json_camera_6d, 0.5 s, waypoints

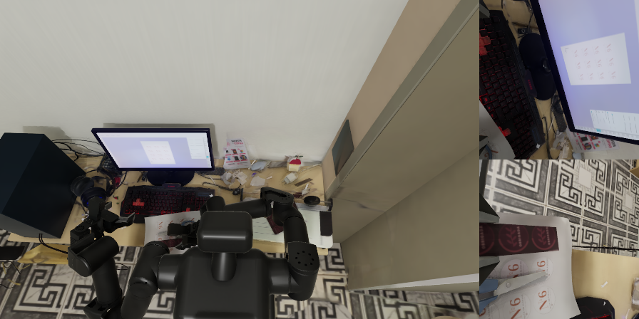R -275 375 1162, -64 46 62, -10 -84 53, 36. L -471 199 1051, 32 -34 89, 92 35 -19, 107. Camera 1281, 0 -52 -85
{"right": {"position": [-0.275, 0.375, 1.162], "rotation": [-0.762, -0.277, -0.585, -0.098, -0.843, 0.528], "gripper": 0.036}, "left": {"position": [-0.471, 0.199, 1.051], "rotation": [0.249, -0.872, -0.421, 0.915, 0.354, -0.191], "gripper": 0.107}}

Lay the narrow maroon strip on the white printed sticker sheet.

{"right": {"position": [-0.275, 0.377, 1.171], "rotation": [-0.769, -0.258, -0.585, -0.110, -0.848, 0.518], "gripper": 0.025}, "left": {"position": [-0.471, 0.199, 1.051], "rotation": [0.249, -0.872, -0.421, 0.915, 0.354, -0.191], "gripper": 0.107}}
